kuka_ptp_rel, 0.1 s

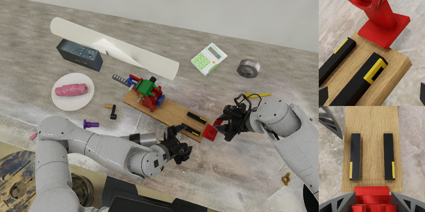R joints 53 -30 -59 -104 67 29 51, 413 -193 169, 14 48 -87, 96 -28 0, 32. L joints 26 -55 6 -130 -69 45 50, 360 -88 64, 63 -52 -58, -78 -45 -44, 89. Camera 105 -29 965, 38 9 -92, 23 -97 0

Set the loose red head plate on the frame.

R: PTP_REL {A1 -0.72, A2 -0.48, A3 0.32, A4 0.03, A5 0.47, A6 -0.08, A7 -0.74}
R: GRIP(0.0)
L: GRIP(89.1)
